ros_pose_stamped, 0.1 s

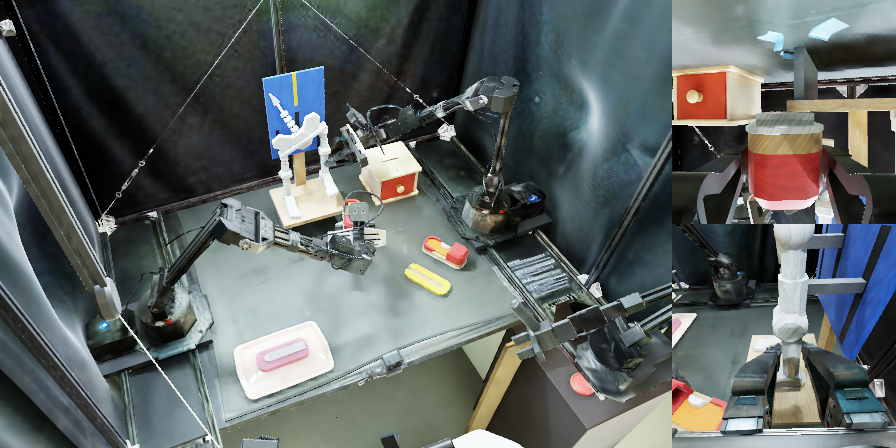R 237 -54 210, 3 98 -21, 100 -3 0, 20. L 57 -62 117, 89 -30 -34, 32 95 1, 49. Camera -826 349 1153, 63 -26 -73, -38 -92 0
right_pose: {position: {x: 0.2373, y: -0.0544, z: 0.2097}, orientation: {x: -0.560, y: -0.541, z: -0.449, w: 0.438}}
right_gripper: {position: 0.0200}
left_pose: {position: {x: 0.0572, y: -0.0621, z: 0.1168}, orientation: {x: 0.136, y: 0.807, z: -0.091, w: 0.568}}
left_gripper: {position: 0.0495}

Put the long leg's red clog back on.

right_pose: {position: {x: 0.2361, y: -0.0548, z: 0.2191}, orientation: {x: -0.555, y: -0.539, z: -0.456, w: 0.441}}
right_gripper: {position: 0.0000}
left_pose: {position: {x: 0.0420, y: -0.0419, z: 0.1140}, orientation: {x: 0.066, y: 0.815, z: -0.043, w: 0.574}}
left_gripper: {position: 0.0302}
